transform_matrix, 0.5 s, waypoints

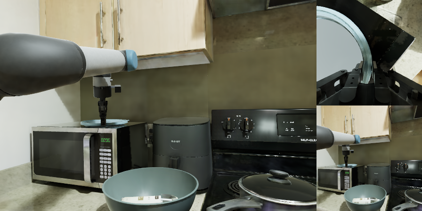R 771 295 306, 14 10 -98, -81 -56 -18, 15. Camera 11 -291 368, 92 39 0, 39 -92 -2
matrix: 0.565 -0.812 0.144 0.771 -0.825 -0.556 0.100 0.295 -0.001 -0.175 -0.985 0.306; gripper: 0.015

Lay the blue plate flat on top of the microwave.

matrix: 0.565 -0.813 0.142 0.770 -0.825 -0.556 0.099 0.296 -0.001 -0.173 -0.985 0.310; gripper: 0.035
